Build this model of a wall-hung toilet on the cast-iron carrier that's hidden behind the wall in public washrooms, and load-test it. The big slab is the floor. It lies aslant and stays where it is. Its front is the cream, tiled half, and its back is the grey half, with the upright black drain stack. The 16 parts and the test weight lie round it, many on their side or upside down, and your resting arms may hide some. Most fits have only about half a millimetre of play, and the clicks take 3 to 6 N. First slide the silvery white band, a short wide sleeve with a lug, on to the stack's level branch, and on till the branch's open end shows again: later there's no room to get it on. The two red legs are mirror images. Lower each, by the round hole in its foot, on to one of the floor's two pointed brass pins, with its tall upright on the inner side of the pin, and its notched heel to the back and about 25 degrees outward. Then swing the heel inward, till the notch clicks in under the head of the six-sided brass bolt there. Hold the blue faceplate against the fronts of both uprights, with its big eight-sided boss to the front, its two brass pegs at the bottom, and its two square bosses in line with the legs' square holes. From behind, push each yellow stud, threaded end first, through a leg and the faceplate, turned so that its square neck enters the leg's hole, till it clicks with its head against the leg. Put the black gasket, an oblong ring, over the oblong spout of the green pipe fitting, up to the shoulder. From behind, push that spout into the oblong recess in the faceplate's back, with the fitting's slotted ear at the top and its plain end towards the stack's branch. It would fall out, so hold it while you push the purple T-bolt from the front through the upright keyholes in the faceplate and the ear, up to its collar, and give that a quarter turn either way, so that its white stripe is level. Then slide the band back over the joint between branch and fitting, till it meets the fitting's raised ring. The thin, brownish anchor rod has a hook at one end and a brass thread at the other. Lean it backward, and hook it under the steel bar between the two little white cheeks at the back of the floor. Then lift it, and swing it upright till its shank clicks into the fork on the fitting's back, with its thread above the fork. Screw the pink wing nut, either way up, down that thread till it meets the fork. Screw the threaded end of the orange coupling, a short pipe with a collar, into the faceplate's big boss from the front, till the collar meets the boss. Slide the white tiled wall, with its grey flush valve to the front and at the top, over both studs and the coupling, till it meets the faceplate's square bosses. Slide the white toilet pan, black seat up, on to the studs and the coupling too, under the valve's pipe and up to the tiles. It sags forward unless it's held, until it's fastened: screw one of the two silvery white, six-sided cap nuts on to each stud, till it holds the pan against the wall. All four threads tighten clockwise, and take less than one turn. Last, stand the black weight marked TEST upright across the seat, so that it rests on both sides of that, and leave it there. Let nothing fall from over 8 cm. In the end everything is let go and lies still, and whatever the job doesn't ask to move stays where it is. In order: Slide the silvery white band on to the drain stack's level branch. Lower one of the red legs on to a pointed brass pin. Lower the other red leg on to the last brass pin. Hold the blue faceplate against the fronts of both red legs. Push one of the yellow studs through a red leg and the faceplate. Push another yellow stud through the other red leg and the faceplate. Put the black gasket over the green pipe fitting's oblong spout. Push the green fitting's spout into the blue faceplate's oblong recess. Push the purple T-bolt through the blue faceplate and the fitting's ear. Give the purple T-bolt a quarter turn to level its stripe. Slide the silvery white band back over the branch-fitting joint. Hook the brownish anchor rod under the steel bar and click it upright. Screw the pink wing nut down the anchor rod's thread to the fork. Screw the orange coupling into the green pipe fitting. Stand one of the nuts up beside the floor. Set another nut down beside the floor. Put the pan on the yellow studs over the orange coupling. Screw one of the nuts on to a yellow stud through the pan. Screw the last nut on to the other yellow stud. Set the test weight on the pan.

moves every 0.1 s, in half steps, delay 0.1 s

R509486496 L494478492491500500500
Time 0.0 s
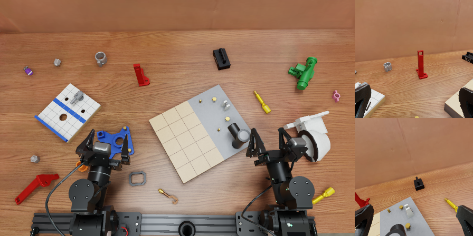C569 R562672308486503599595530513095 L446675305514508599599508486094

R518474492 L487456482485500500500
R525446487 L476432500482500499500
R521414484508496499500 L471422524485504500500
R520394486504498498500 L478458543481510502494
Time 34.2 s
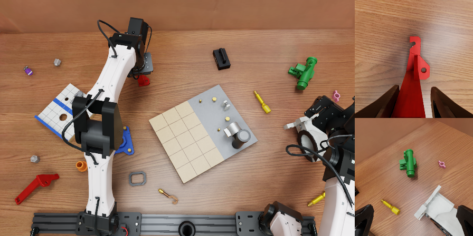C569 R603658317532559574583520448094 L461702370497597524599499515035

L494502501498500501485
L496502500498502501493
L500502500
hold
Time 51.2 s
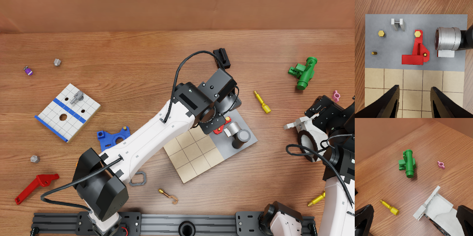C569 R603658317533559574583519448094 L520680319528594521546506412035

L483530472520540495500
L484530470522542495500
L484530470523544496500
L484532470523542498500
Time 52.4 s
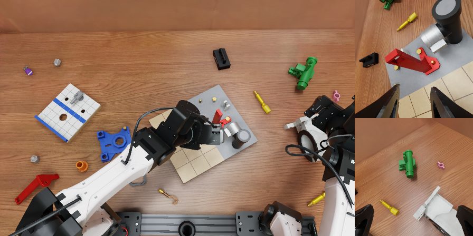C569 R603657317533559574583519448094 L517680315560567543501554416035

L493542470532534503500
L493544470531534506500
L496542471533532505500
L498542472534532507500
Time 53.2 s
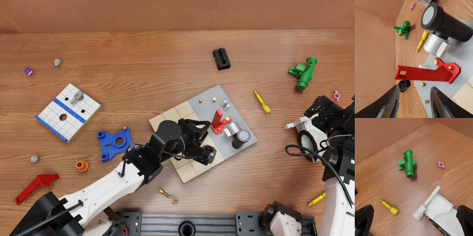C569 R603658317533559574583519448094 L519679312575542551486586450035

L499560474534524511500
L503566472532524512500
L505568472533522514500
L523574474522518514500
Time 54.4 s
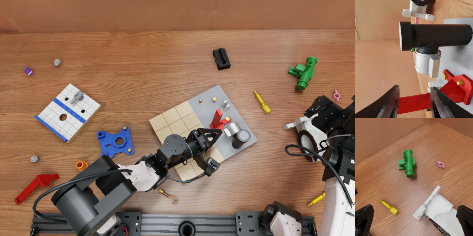C569 R603658317533559574583519448094 L529688310584523549479597491035

L518536496495500504500
L515540495494500505500
L513536494495500504500
L510530493495502502500
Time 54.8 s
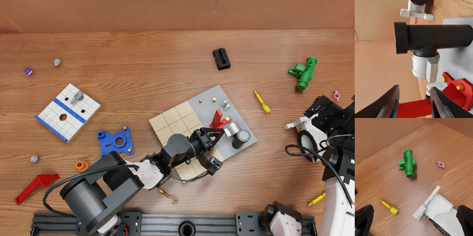C569 R603658317533559574583519448094 L531689311584523549479597491035

L507528490495502504500
L507526490494502505500
L506526489494502505500
L504526489493502503500
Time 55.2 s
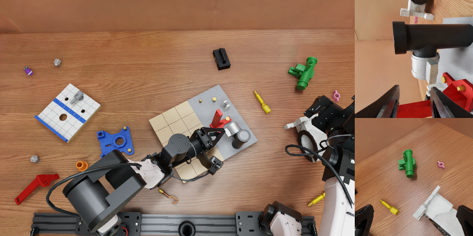C569 R603658317533559574583519448094 L531690311584522549479597491035

L502524490495502502500
L501518493
L499510494
L498506496
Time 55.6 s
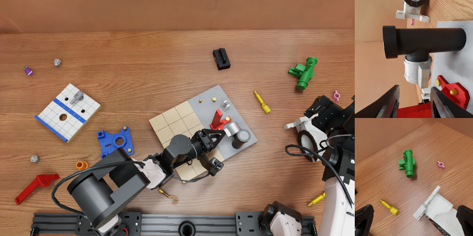C569 R603658317533559574583519448094 L532692310584524548478597490035

L498506496
L497506497
L497506497
L497504497
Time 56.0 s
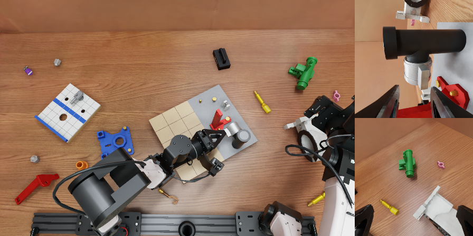C569 R603658317533559574583519448094 L532692310584524548478597490035

L497504497
L497504497
L497504499
hold
hold
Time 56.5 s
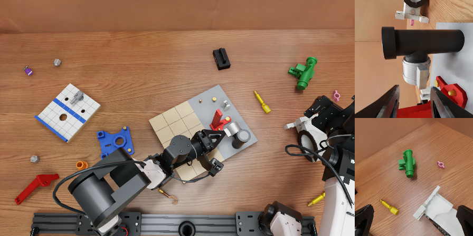C569 R603658317533559574583519448094 L532693310584525548478597489035

hold
L509504505
L515508509
L518506511
L524492515
L528480518505498496500
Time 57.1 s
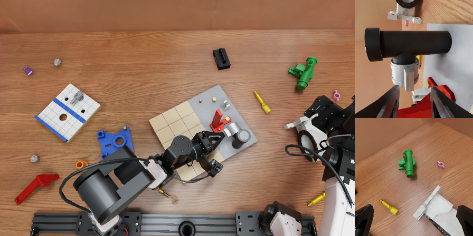C569 R603658317533559574583519448094 L532697310584528547475596487035

L531480519505498496500
L525486517
L523490518
L523490518
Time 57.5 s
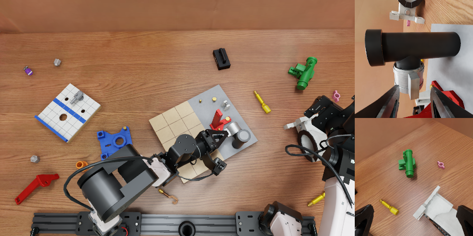C569 R603658317533559574583519448094 L535696311584527547476596488035

L522488514
L517486512503500497495
L514486511503500497495
L514486511
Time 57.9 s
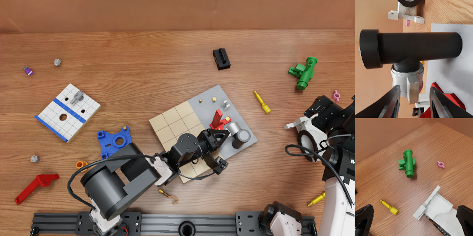C569 R603658317533559574583519448094 L536697312584527548476596488032

L514484511
L514484511
L510488508
L504494505502500499491
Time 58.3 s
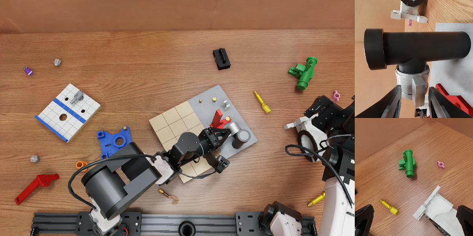C569 R603658317533559574583519448094 L537695313584525548477597489031

L501498502500500500491
hold
hold
hold
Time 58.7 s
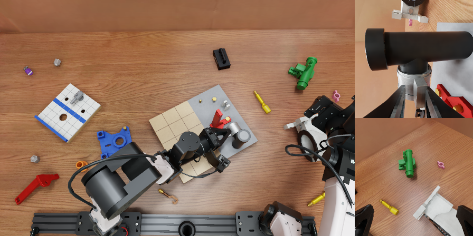C569 R603658317533559574583519448094 L538695313584525548477597489022

hold
L500498500500500500493
L500498500500500500493
hold
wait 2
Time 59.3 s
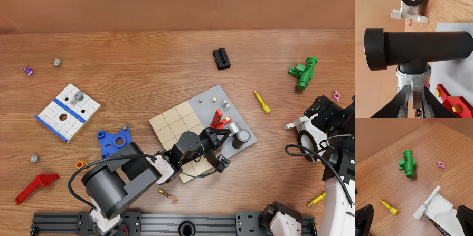C569 R603658317533559574583519448094 L538695313584526548477597489016

hold
L500498500502500499494
L500498500502500499494
hold
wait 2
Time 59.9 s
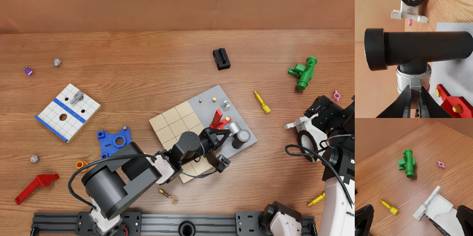C569 R603658317533559574583519448094 L538695313584526548477597489011

hold
L500500500500500500490
L500502500500500500490
L500502500500500500491
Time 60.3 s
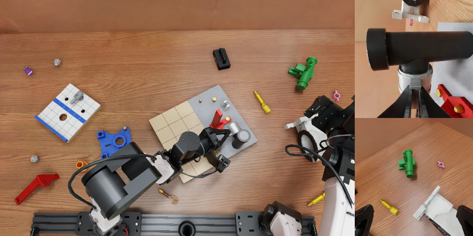C569 R603658317533559574583519448094 L538695313584525548477597489010

L500502500500500500491
L500502500498500501491
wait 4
L502500499495500509491
L504496498491500515491
L504490498489500520492
L504494498490500522492
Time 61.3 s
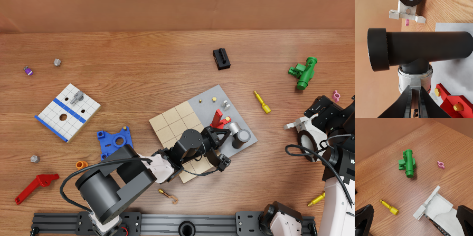C569 R603658317533559574583519448094 L538695313583532547472595485009

L505494496490500522492
L506494495491500524491
L508494494491500524492
L508494494491502524491
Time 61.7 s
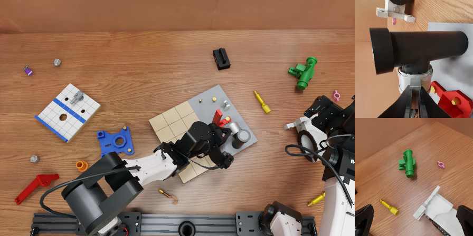C569 R603658317533559574583519448094 L539694314576547544459588477009

L506496495496502515492
L506498493
L504498494
L504498494
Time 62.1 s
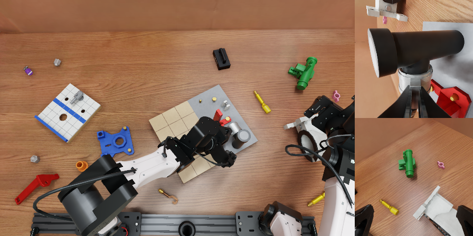C569 R603658317533559574583519448094 L539693314572554543453584474009

L506498493
L504498494
L504498494
L504500494
L504498494
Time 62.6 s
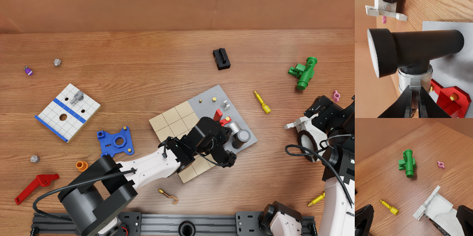C569 R603658317533559574583519448094 L539693314572555543452584474009

L504500494
L504500494
L504500494
L504500494
L501500497
L498500501
L501500497
L505500491
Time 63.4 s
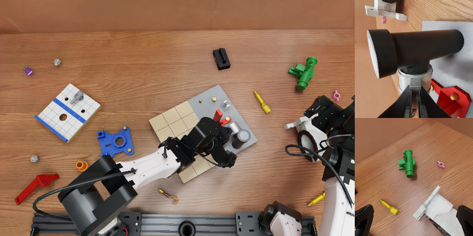C569 R603658317533559574583519448094 L539693314572555544452584475009

L508500488497504497491
L510500482497506497492
L511502480497508497491
L511502480497508497492
L510502482497508497492
L508502483497508497492
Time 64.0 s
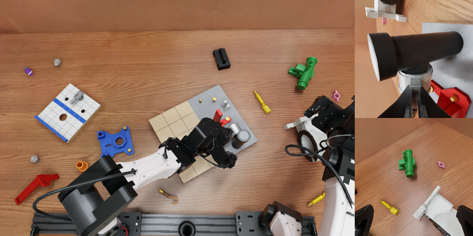C569 R603658317533559574583519448094 L539693313572555543451584475009

L508502483497508497492
L508502483497508497492
L509502485497508497491
L509502485495506498492
L509502485495506498492
L509500485496506495492
L508500488497506497492
L508502488497506497492
L506502489497506497491
L506502489497506497492
L506502489497506497492
L506502489497506497491
L506502489497506497492
L506502489497506497491
L506502489497506497492
L506502489497506497491
L498502501497502499491
L492502510499498498492
L492500510
